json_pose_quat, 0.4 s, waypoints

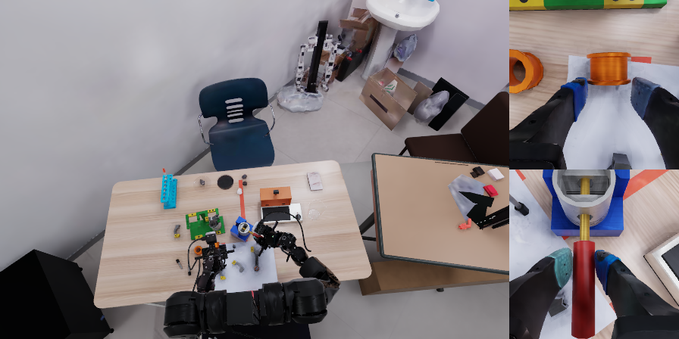R 301 -53 63, 41 57 -71, 81 -58 0, 18. L 272 132 26, 51 4 -86, 8 -100 0, 35. Camera -42 -37 1251, 50 -3 -87, -11 -99 -2
{"right": {"position": [0.301, -0.053, 0.063], "rotation": [0.175, -0.823, -0.421, -0.338], "gripper": 0.018}, "left": {"position": [0.272, 0.132, 0.026], "rotation": [0.009, -0.964, -0.039, -0.263], "gripper": 0.035}}

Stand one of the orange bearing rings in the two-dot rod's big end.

{"right": {"position": [0.307, -0.048, 0.065], "rotation": [0.176, -0.821, -0.420, -0.344], "gripper": 0.000}, "left": {"position": [0.272, 0.133, 0.061], "rotation": [0.009, -0.963, -0.039, -0.266], "gripper": 0.000}}
